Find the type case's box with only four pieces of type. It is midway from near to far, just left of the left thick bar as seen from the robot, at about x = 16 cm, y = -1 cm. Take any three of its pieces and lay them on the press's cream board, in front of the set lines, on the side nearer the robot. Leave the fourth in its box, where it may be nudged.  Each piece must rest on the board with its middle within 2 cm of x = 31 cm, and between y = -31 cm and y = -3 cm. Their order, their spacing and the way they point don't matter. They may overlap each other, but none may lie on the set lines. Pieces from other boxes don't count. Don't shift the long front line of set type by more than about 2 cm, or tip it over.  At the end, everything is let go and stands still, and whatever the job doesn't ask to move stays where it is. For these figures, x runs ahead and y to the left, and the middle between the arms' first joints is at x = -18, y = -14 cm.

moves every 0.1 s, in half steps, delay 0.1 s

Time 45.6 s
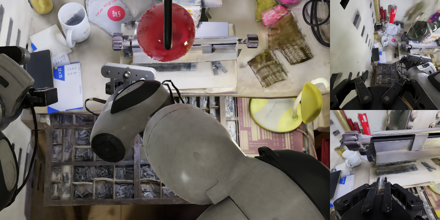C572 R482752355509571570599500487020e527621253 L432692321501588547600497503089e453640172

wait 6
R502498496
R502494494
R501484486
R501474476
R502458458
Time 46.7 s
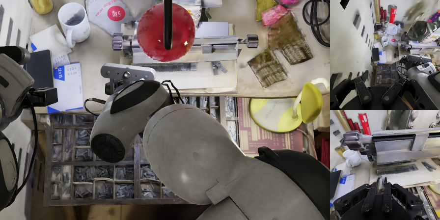C572 R482752355509571570599500487020e528621252 L432692321501588547600497503089e453640172

R507444442
R511442435
R515444433
R517456441
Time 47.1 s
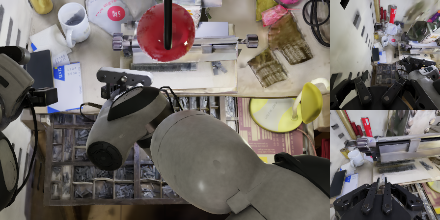C572 R480747350508570571599501488020e533619250 L432692321501588547600497503089e453640172

R520464449
R520474459
R519480467
R517486475
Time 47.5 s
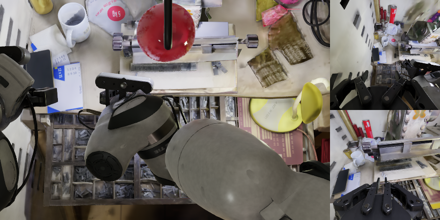C572 R480743346507570571599502488020e541616247 L432692321501588547600497503089e453640172

R515490479
R515492481
R513492483
R513492483
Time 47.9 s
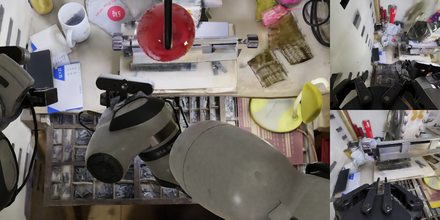C572 R481742345508570571599502488020e542616247 L432692321501588547600497503089e453640172

R511492485
R508494490
R506496496
hold
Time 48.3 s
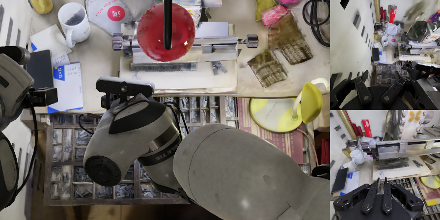C572 R482741342509571570599500487020e544615246 L432692321501588547600497503089e453640172

hold
R500502504
R500502504
R500502504
R498502504
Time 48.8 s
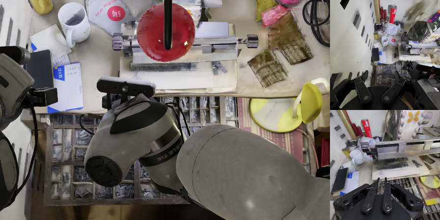C572 R483741342509571570599500487020e545615246 L432692321501588547600497503089e453640172

R498502502
R496502502
R496502502
R496502502
R498502502
R498502502
R498502502
R498502502
R498502502
R498502502
R498502502
R498502502
R496500502
R496500502
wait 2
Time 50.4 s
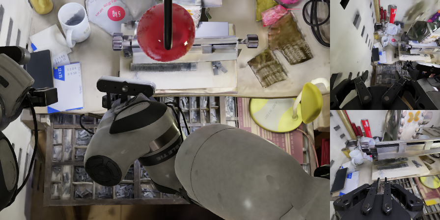C572 R483741343510571570599499487020e545615246 L432692321501588547600497503089e453640172

hold
hold
hold
hold
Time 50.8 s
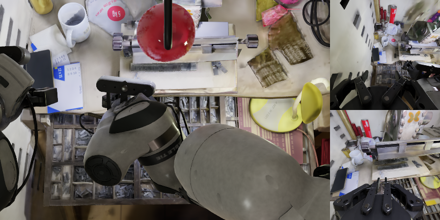C572 R483741343510571570599499487020e545615246 L432692321501588547600497503089e453640172

hold
hold
hold
hold
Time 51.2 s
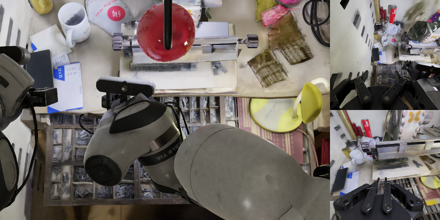C572 R482741343509571570599499487020e545615246 L432692321501588547600497503089e453640172

hold
hold
hold
hold
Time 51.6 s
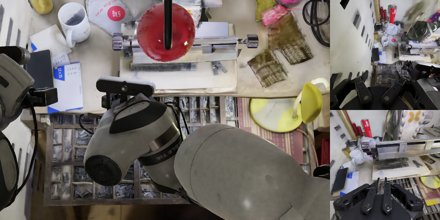C572 R482741343509571570599499487020e545615246 L432692321501588547600497503089e453640172

done
